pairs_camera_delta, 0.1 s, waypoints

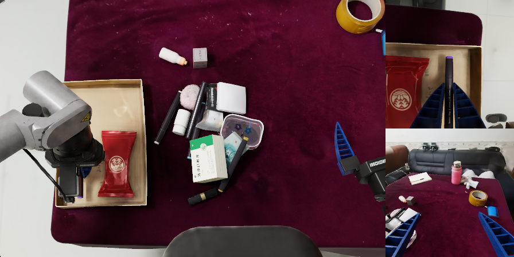R 335 -11 932, -26 -85 46, 96 -26 7, 102. L -259 102 1100, -7 54 84, -99 6 -12, 14. Camera 1151, 0 -23 -97

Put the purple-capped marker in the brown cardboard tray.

L: position x=-4 y=+1 z=+0 rotation rx=+0.6 ry=+0.3 rz=-0.2 grip=-14
